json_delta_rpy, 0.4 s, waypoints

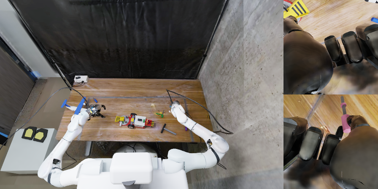R 507 -361 160, -11 -41 -90, -99 2 11, 15, tips -25 -149 236, -24 -172 237, -7 -144 142, 13 -146 138, 32 -150 128. L 491 275 171, -5 -34 -94, 98 14 -10, 73, tips -42 128 234, -43 214 235, -12 152 144, 5 158 133, 24 162 123. Camera -106 -29 1373, 55 -2 -83, -2 -100 2

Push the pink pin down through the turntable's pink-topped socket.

{"right": {"position": {"x": 5.7, "y": 67.4, "z": 12.8}, "rotation": {"roll": 8.0, "pitch": 0.3, "yaw": 2.6}, "grip": 0.00, "index": {"index_x": 0.0, "index_y": 0.1, "index_z": 0.0}, "ring": {"ring_x": 0.0, "ring_y": -0.1, "ring_z": -0.1}, "little": {"little_x": 0.0, "little_y": -0.1, "little_z": -0.1}}, "left": {"position": {"x": 0.2, "y": 0.2, "z": 0.2}, "rotation": {"roll": -0.1, "pitch": 0.0, "yaw": 0.0}, "grip": 0.80, "thumb": {"thumb_x": 0.1, "thumb_y": 0.3, "thumb_z": 0.0}, "index": {"index_x": 0.2, "index_y": -0.6, "index_z": 0.1}, "middle": {"middle_x": 0.1, "middle_y": -0.1, "middle_z": 0.2}}}
